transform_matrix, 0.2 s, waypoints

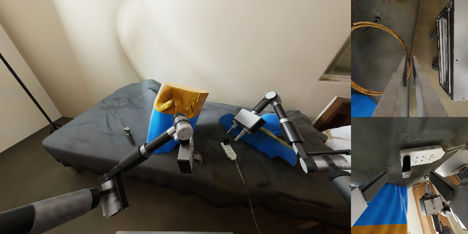R 656 -341 86, -26 59 -76, -96 -15 22, 66. L 468 -73 48, -3 -20 -98, -98 18 -1, 5. Base. Camera 139 1 588, 81 0 -58, 1 -100 1
right matrix: -0.014 -0.965 -0.263 0.656 -0.790 -0.151 0.594 -0.341 -0.613 0.216 -0.760 0.086; gripper: 0.066
left matrix: -0.176 -0.984 -0.032 0.468 -0.963 0.179 -0.204 -0.073 0.206 -0.005 -0.979 0.048; gripper: 0.005
base: 0.000 0.000 0.000

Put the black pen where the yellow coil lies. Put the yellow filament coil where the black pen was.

right matrix: -0.016 -0.965 -0.263 0.656 -0.790 -0.149 0.595 -0.342 -0.613 0.217 -0.760 0.086
left matrix: -0.175 -0.984 -0.032 0.468 -0.962 0.178 -0.208 -0.075 0.210 -0.006 -0.978 0.047; gripper: 0.000
